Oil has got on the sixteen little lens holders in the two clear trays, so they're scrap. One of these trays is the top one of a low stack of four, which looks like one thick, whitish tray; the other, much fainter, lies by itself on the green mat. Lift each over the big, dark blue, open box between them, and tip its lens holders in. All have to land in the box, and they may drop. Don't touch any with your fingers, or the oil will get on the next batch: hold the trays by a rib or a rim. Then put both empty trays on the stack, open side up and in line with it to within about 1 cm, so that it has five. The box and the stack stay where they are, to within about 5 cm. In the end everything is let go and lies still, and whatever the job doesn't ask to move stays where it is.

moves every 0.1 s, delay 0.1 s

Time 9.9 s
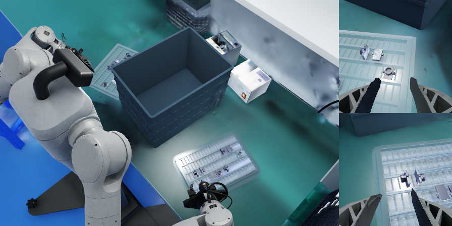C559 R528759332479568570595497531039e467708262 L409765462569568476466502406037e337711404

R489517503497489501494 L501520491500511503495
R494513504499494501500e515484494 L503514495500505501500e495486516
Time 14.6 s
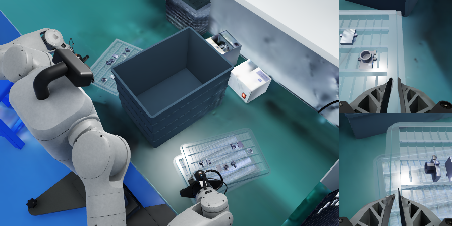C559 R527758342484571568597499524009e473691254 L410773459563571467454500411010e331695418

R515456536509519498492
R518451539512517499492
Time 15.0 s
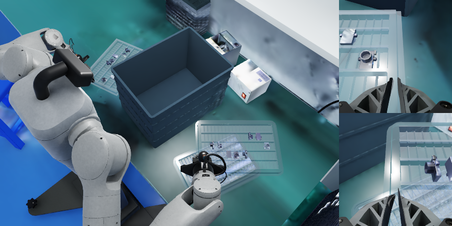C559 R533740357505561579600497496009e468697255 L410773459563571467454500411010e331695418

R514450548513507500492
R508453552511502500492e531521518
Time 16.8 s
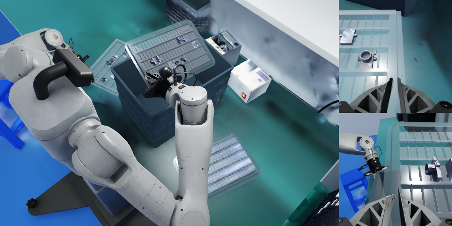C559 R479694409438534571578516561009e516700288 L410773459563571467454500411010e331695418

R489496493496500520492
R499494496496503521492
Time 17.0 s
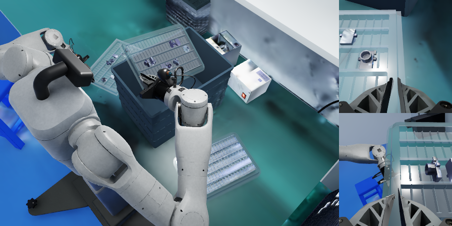C559 R475693407432527568573528562009e514700286 L410773459563571467454500411010e331695418

R503492498496504523492
R509492500495506523492
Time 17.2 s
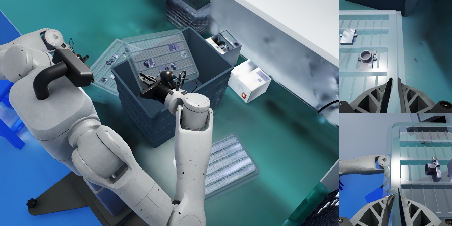C559 R475691406430517569569541560009e512701284 L410773459563571467454500411010e331695418

R511492501495506524492e492500489
R515490502497506524492e493499491
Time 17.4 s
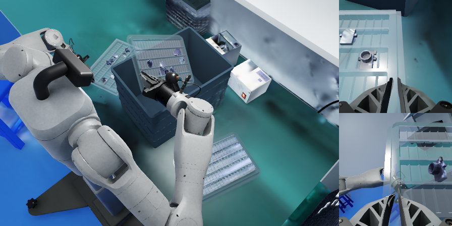C559 R477688406431508572563555555009e510702283 L410773459563571467454500411010e331695418

R518491503497506523492
R520489503499506523492
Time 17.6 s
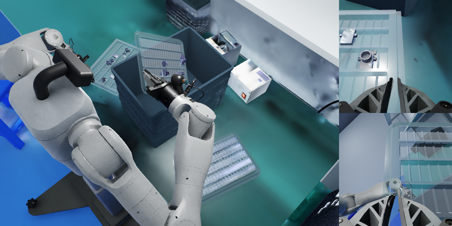C559 R480686407433497574554567551009e509702281 L410773459563571467454500411010e331695418

R521487504500506524492
R523486504501506524492
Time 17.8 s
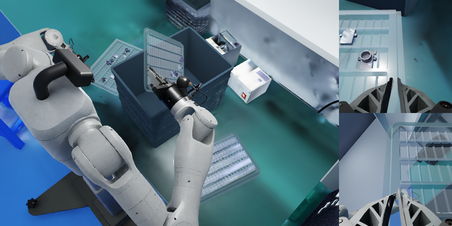C559 R484683407438487577544575549009e507704280 L410773459563571467454500411010e331695418

R525485503502506524492
R526486502503506524492
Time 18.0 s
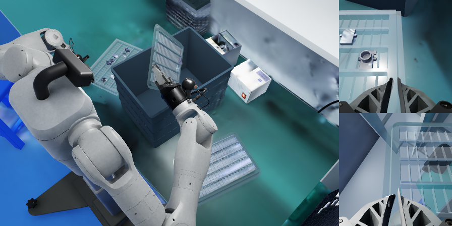C559 R489679408445475579532582548009e505706280 L410773459563571467454500411010e331695418

R526486502504507524492
R527486501504507523492
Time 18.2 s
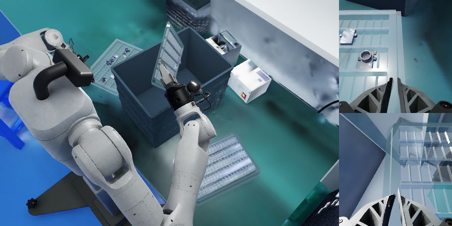C559 R495676409454464581519585549009e503708279 L410773459563571467454500411010e331695418

R526486499505506522492
R525486498506506522492
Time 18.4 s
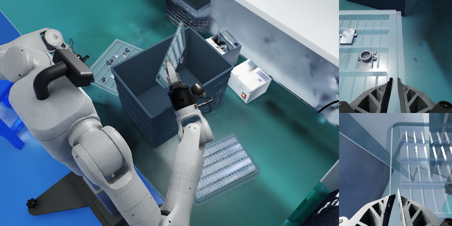C559 R503672409468453582504586551009e500711279 L410773459563571467454500411010e331695418

R524488498506506522492
R522489498506505520492
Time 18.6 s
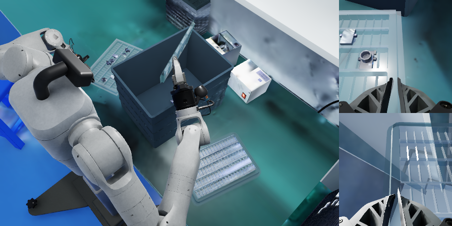C559 R507670409477447582496584554009e498713279 L410773459563571467454500411010e331695418

R520489497505505519492
R517491497504505517492
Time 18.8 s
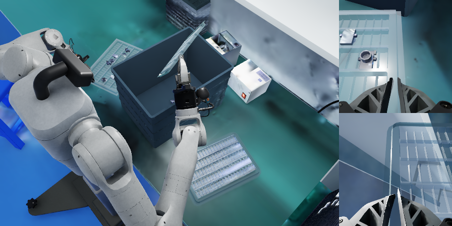C559 R512667409489441580486581557009e496715280 L410773459563571467454500411010e331695418

R515491497505504515492e487513505
R512493497504503512492e488512505
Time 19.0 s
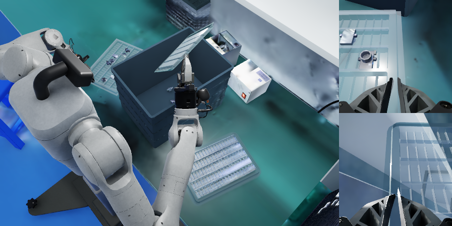C559 R516666408499438579478577560009e494717280 L410773459563571467454500411010e331695418

R509495497503503509492
R504497498501501505492
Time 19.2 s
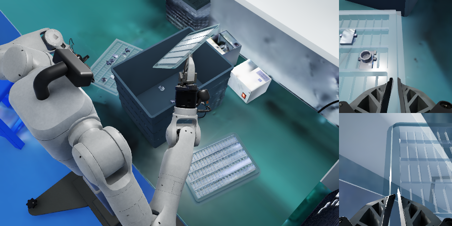C559 R519665408507437577474574562009e492719281 L410773459563571467454500411010e331695418

R500498499
R499498499
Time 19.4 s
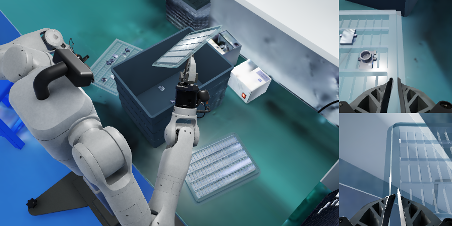C559 R520664408509437577472573563009e491720282 L410773459563571467454500411010e331695418

R498499499
R498499499
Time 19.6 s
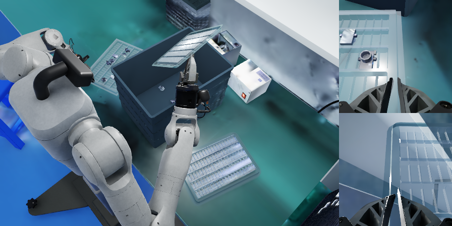C559 R520664408509437577472573563009e491720281 L410773459563571467454500411010e331695418

R498499500
hold
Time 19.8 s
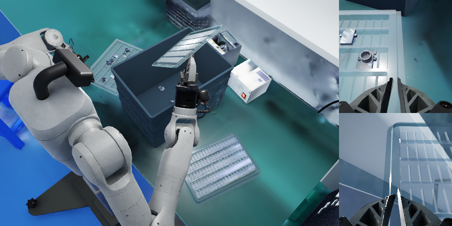C559 R520664407509437577472573563009e491720281 L410773459563571467454500411010e331695418

hold
R495498498502501496492
R492497495503502493492
R490496493504503490492
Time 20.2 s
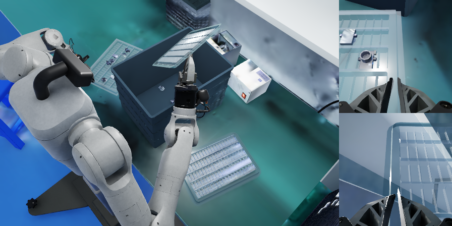C559 R518663407507435576475573564009e491720281 L410773459563571467454500411010e331695418

R488496491504504488492
R487495489504504486492 Le499493505
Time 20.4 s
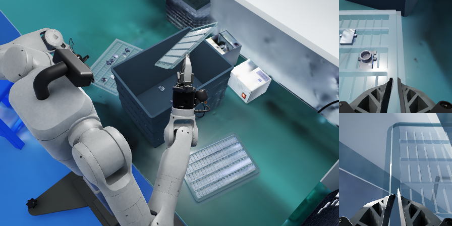C559 R515662405503432574483572567009e490720281 L410773459563571467454500411010e331695418

R485493488505505483492 Le499492506
R484493486505505481492 L512490506500495501490
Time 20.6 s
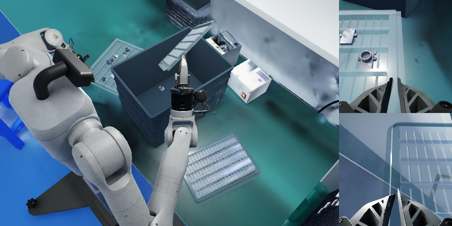C559 R512660403497430571493571570009e490720281 L410773459563570467454501411010e331694419

R483494485505505481492 L526478514501489499490
R483495485504506480492 L538464521502486496490
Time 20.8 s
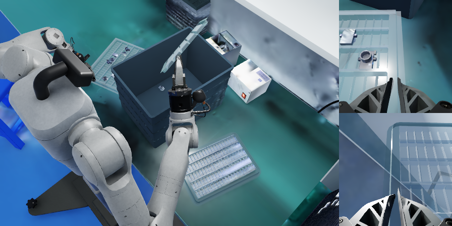C559 R507658399487427568509567574009e490719280 L415769461565571472460500408010e331694419

R483496484504506478492 L542458523501483495490
R484497482504506477492 L544451524501483492490
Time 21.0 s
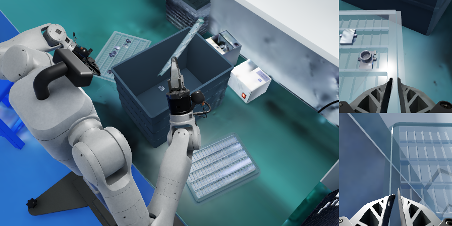C559 R504658396481428566519563575009e490718278 L421763465568570479469501405010e331694418

R486499483504506477492e497495493 L543448523501483490490
R489503484503507477492e497495493 L541446521500484489490
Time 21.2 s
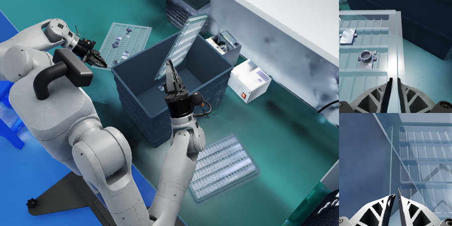C559 R500657392471430565533556576009e490716277 L430753470574566488482502402010e331696418

R493506483502507477492 L541443519500487488490
R498511485501508477492 L542443514500490489490e513519507
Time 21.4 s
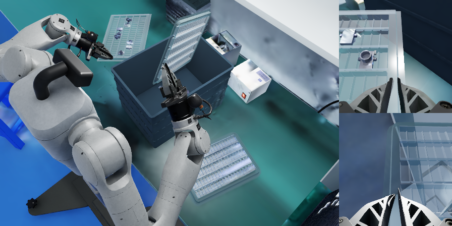C559 R497658389462434564545547576009e489715275 L438742474580560496493502400010e333699417

R502515486500509478492 L543442510500493489490e517519513
R507521487497509479492 L546442500501498489490
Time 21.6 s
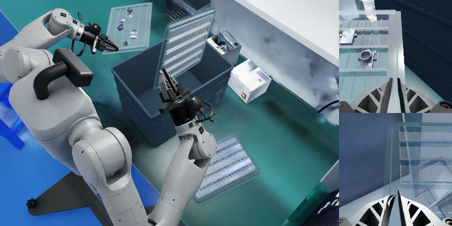C559 R496660386454440566557538573009e489713273 L446731476584554501501502400010e335703419

R511525488496510478492 L546445493501501491490
R517532488494510479492 L547450480501506494490
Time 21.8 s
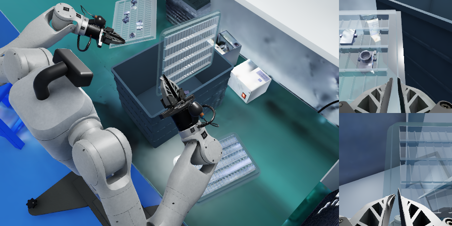C559 R497665383450449570567529569009e489710270 L455720476588548502502501400010e339705423

R520537487492511481492 L547454472502509495490
R524544486489512483492 L544461461502513497490
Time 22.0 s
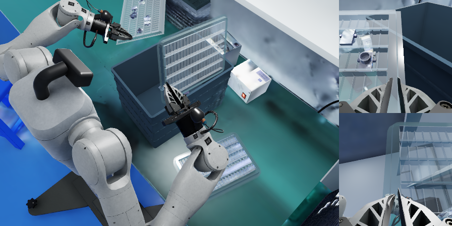C559 R500672381448461576575521563009e487708268 L464711471590544498497501400010e343704430

R526548484487512484492 L541468454502516498490
R529553480486512485492 L533476447502518499490
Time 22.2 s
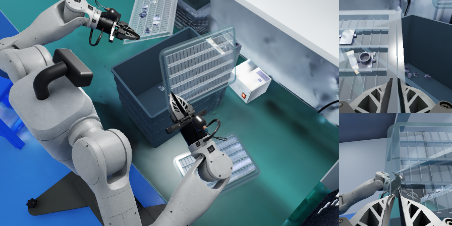C559 R504681378450474582582515555009e484706265 L473704463590542489487501401010e347702437

R529556477485511486492 L527480443502519500490
R528557474483510487492 L518485438501520500490
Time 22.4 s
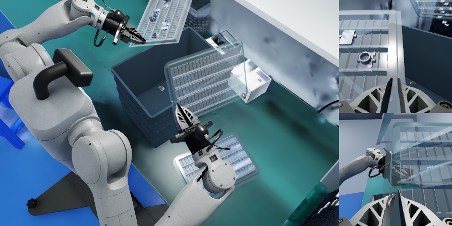C559 R509692374454489588588510547009e481705263 L480699451588542477474501404010e351698443

R527557472482509487492 L512487436501520500490
R524558469482508488492 L504491436498520500490
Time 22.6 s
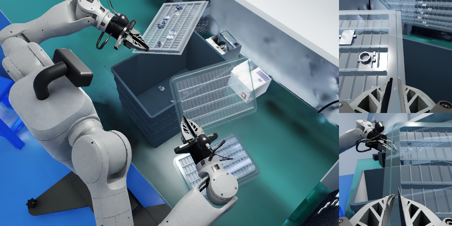C559 R515705369460505591591506540009e479703261 L483697438583542464460502408010e355696448

R521558467482506489492 L498493437496520501490
R517558465481503489492 L492496446492517502490e514504506
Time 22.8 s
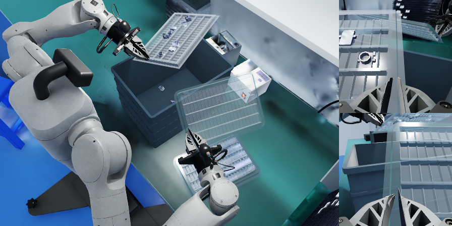C559 R519717363465521591594502535009e476701259 L484695424577542451447500415010e359696450

R513558464481501490492e499479490 L489496453488515502490e508504502
R508556464481499492492e502477491 L487498465484510504490
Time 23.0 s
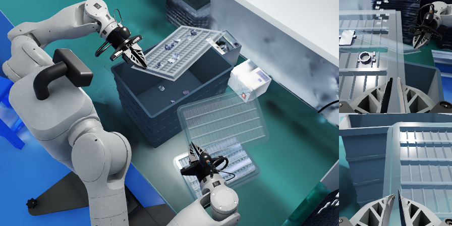C559 R523729356469536588594499534009e476698258 L482694413569539439437493423010e362698451

R504556463480498493492 L487497473482507505490
R502551465483496494492 L489498485480502506490
